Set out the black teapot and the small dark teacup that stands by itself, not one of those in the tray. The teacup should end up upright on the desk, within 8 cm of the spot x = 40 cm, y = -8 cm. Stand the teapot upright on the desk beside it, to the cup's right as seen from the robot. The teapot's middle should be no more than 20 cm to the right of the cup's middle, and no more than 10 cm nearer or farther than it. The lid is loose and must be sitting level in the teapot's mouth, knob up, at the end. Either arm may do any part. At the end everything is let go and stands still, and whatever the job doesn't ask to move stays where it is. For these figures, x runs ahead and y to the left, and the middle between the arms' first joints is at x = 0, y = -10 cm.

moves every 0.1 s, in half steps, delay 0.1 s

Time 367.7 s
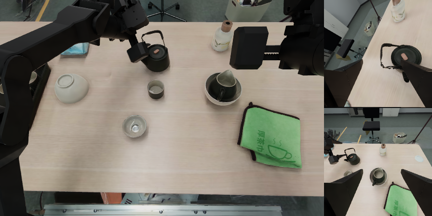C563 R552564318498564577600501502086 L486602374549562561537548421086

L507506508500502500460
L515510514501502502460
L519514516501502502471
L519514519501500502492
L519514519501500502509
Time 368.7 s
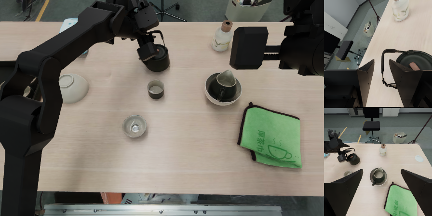C563 R552564318498564577600501502086 L493609381550562561535550420023

L502502503500500500477
L500500500500500500484
hold
hold
hold
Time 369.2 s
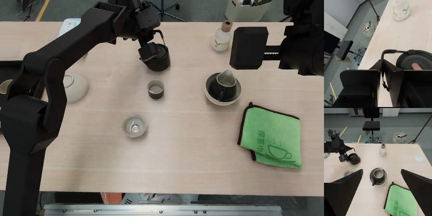C563 R552564318498564577600501502086 L493609382549562560535550420003

L502490496516500507498
L504482491530500515498
L507478489539500518498
L508480486538500517498
L507482484538500517498
L507480484538500517498
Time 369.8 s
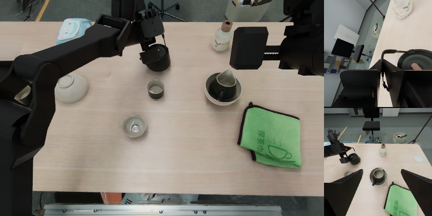C563 R552564318498564577600501502086 L495605379543550575527572437003

L509482483538500517498
L507482484538500517498
L505480490522500510498
L502472496508500505498
L498456501
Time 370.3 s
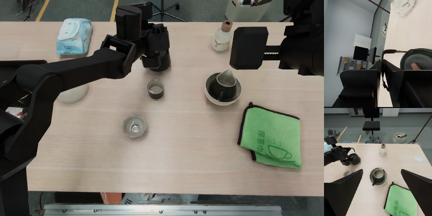C563 R552564318498564577600501502086 L497601376539535585515589457003

L498442501
L499454503
L501476502
L500492500
L500494500
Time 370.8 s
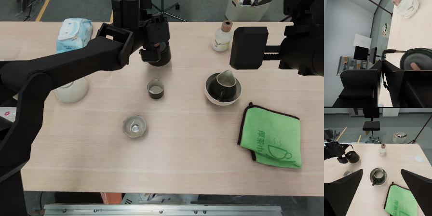C563 R552564318498564577600501502086 L496595376539535585515589457003

L501492502
L501492502
L501490502
L501490502
L500490500
L500490500
L500494500
hold
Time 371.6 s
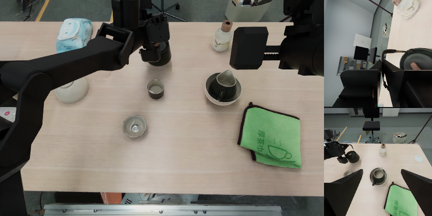C563 R552564318498564577600501502086 L496594376539534586515589457003

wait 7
L538502477499508498498
L620510420501524497498
L678518369500538500498
L653516377500534500498
L569506440500516500498
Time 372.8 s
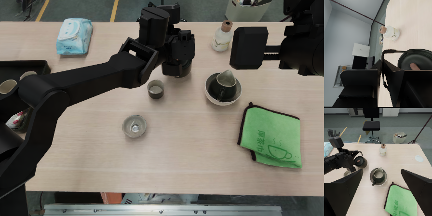C563 R552564318498564577600501502086 L521596359554534577508589455003

L506502491
L491498505
hold
hold
hold
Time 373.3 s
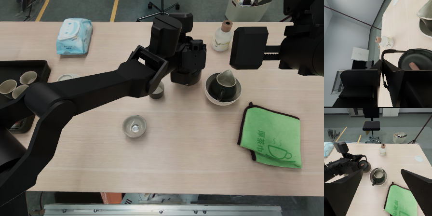C563 R552564318498564577600501502086 L525596355556534575507589455003

hold
hold
hold
hold
L500512500
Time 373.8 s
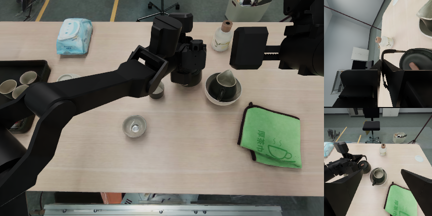C563 R552564318498564577600501502086 L525596355556534575507589455003

L500524500
L500532500
L500526500
L500518500
L500508500500500500526
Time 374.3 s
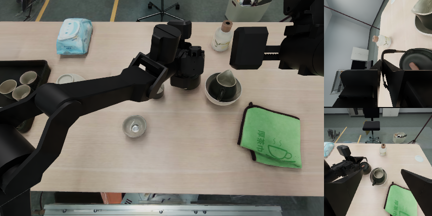C563 R552564318498564577600501502086 L525601355556533576507589456003

L500504500500500500526
L500504500498500501521
L500506500
L500508500
L500508500
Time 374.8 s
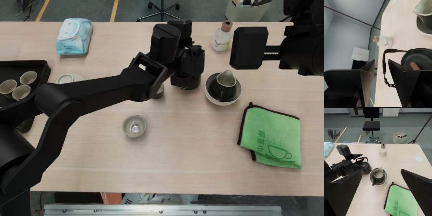C563 R552564318498564577600501502086 L525600355557532576507590456029

L489498486498500501509
L480488470498500501509
L472480461498500501517
L470474458498500501511
L470458458498500501540
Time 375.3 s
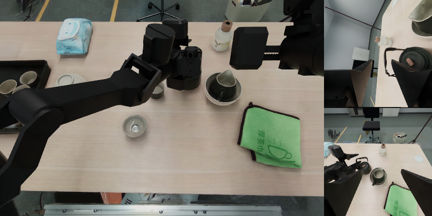C563 R552564318498564577600501502086 L521595349557532576507590456048

L471442459498500501534
L480456470498500501522
L487476482
L496498493
L499506498
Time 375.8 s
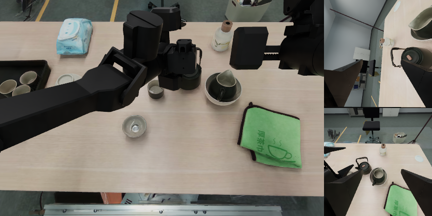C563 R552564318498564577600501502086 L516583342557532576508590457086

L498508501
L500510500
L502510499
L500510500
L500508500
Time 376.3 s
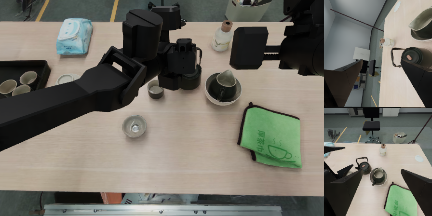C563 R552564318498564577600501502086 L516583342557532576508590457086

L499508498
L502510499
L500512500
L500510500
L500510500
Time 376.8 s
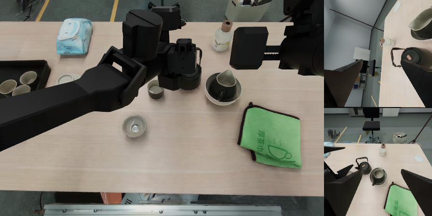C563 R552564318498564577600501502086 L516583342557532576508590457086

L502510499
L500510500
L502510499
L498510501
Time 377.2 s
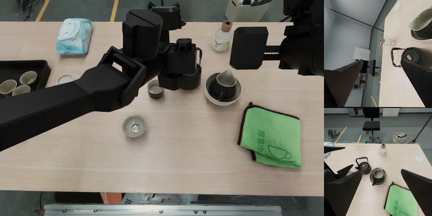C563 R552564318498564577600501502086 L516583342557532576508590457086

L500510500
L500510500
L502510499
L500510500
L502510499
L500510500
L502510499
L498510501
L502510499
L500510500
L502510499
L498510501
L500510500
L502510499
L502510499
L500510500
L500510500
L500510500
L500510500
done
